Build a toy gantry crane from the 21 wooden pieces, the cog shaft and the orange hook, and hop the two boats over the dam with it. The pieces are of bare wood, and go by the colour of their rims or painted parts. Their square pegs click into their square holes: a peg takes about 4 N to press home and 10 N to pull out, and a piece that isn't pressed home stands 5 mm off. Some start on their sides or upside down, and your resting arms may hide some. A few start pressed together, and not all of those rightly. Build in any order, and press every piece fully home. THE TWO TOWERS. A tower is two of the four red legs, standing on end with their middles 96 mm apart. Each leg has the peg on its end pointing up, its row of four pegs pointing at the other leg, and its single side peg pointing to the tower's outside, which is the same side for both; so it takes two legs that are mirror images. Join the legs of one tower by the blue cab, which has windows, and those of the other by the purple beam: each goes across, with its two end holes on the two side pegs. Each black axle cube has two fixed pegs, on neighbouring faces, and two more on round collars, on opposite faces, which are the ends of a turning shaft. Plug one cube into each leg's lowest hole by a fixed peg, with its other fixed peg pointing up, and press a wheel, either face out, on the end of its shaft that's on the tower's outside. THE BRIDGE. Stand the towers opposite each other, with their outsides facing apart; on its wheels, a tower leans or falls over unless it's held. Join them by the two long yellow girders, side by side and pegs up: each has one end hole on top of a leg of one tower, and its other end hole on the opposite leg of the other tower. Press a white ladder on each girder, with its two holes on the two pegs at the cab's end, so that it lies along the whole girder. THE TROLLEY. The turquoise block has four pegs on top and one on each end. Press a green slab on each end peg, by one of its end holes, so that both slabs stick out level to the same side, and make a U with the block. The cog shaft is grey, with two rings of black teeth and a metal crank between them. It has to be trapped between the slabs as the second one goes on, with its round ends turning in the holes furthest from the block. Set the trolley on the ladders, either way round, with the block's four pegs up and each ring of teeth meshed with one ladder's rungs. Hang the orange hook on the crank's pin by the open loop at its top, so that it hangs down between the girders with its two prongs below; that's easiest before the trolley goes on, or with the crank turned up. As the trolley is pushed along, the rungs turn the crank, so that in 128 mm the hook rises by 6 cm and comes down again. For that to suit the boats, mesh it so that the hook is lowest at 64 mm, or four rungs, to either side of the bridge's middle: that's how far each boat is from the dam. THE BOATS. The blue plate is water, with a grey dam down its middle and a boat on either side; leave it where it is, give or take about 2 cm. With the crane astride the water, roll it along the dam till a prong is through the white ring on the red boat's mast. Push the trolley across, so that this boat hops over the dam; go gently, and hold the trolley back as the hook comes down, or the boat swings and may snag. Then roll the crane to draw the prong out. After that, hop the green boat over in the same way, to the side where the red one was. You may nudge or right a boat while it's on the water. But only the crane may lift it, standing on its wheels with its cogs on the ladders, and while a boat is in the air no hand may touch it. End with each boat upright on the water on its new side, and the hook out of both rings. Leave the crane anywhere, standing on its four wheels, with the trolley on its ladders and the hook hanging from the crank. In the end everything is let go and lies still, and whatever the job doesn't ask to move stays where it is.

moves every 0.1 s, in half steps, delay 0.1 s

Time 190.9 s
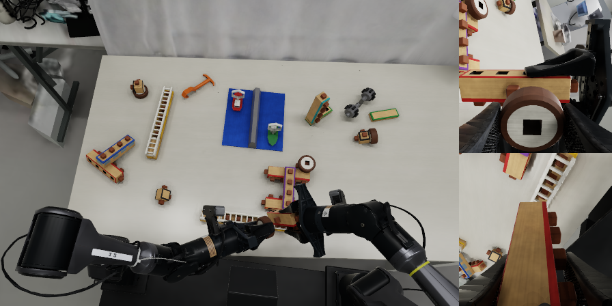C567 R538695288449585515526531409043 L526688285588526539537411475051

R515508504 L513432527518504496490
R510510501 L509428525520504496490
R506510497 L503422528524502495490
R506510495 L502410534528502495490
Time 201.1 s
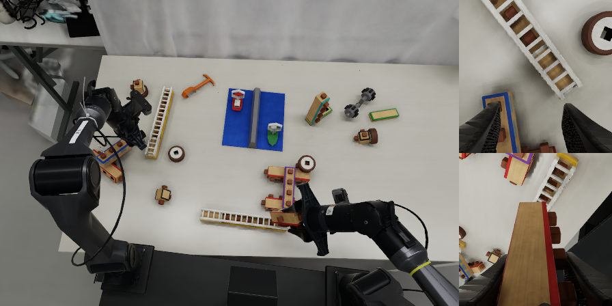C567 R540696288449585514527532409043 L432715354509599511568502427052

L450486488505480493500
L449494490507480491500
L445498490507478491500
L461498494507484493500
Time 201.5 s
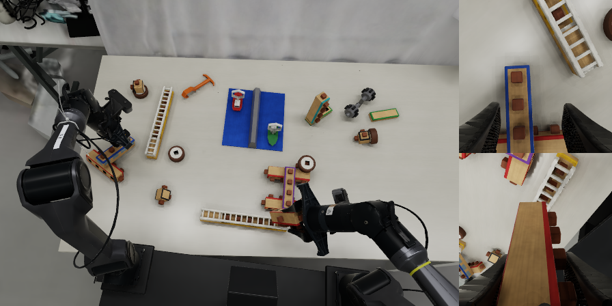C567 R540696288449585514527532409043 L422714352512598513576500435052

L484510500506490497500
L500520502504496498500
L504524504
L506526503
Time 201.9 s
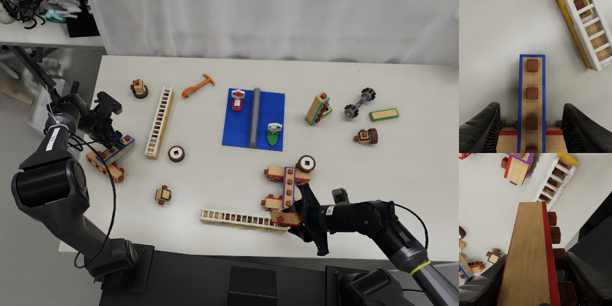C567 R540696288449585514527532409043 L420716352512598516579501438052

L508526503
L508524501
L506522501502498498500
L508522501
